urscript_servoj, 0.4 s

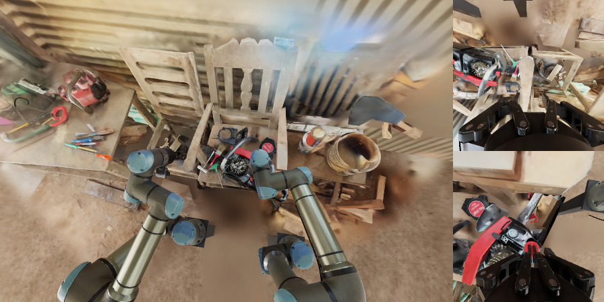R joints 109 -99 113 -105 -90 -79, 347 -36 221, -1 0 -100, -99 -17 1, 5. L joints 72 -127 112 -102 -82 -14, 367 361 412, 47 0 -88, 2 100 1, 56. Camera 81 3 1206, 38 13 -92, 16 -98 -8
servoj([1.9056, -1.7228, 1.9682, -1.8243, -1.5690, -1.3865]) # right
rq_move(242) # right
servoj([1.2529, -2.2222, 1.9602, -1.7880, -1.4352, -0.2473]) # left
rq_move(91) # left

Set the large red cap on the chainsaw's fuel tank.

servoj([1.8949, -1.7201, 2.0164, -1.8811, -1.5783, -1.3974]) # right
rq_move(255) # right
rq_move(93) # left
